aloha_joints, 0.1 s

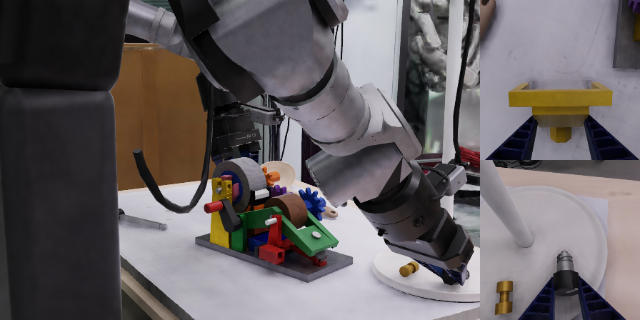R joints -16 -40 42 -78 5 18 -36, 434 -245 27, 74 18 -65, 23 -97 -1, 26. L joints -30 50 -42 -82 67 56 135, 366 227 58, 12 -33 -94, -93 -36 0, 50. Camera -261 -909 385, 47 86 -21, 88 -48 0
[-0.531, 0.876, -0.732, -1.431, 1.177, 0.981, 2.355, 0.48, -0.277, -0.697, 0.738, -1.360, 0.080, 0.306, -0.630, 0.25]

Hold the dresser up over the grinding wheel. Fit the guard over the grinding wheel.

[-0.531, 0.876, -0.732, -1.431, 1.177, 0.981, 2.355, 0.08, -0.277, -0.703, 0.739, -1.367, 0.078, 0.308, -0.630, 0.00]
